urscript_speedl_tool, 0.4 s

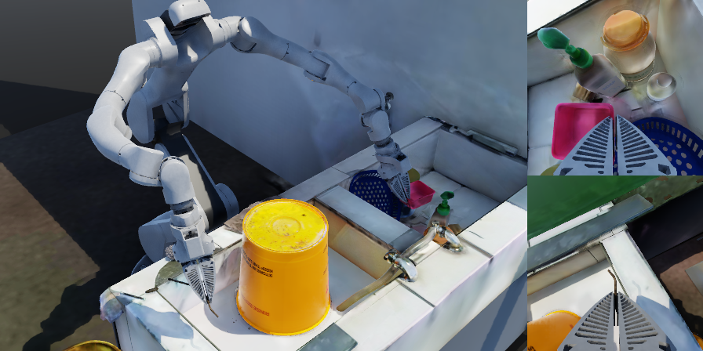R -143 1085 1037, 21 92 -33, -95 12 -28, 4. L 509 1244 1672, 41 90 -13, -82 31 -47, 3. Camera 1218, 0 56 83, 100 0 0

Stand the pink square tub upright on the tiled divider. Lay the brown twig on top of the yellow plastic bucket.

speedl(in_tool([-0.021, -0.104, -0.095, 0.13, -0.04, -0.28]), a=5) # right
rq_move(255) # right
speedl(in_tool([0.038, 0.022, -0.106, 0.00, -0.06, -0.15]), a=5) # left
rq_move(255) # left
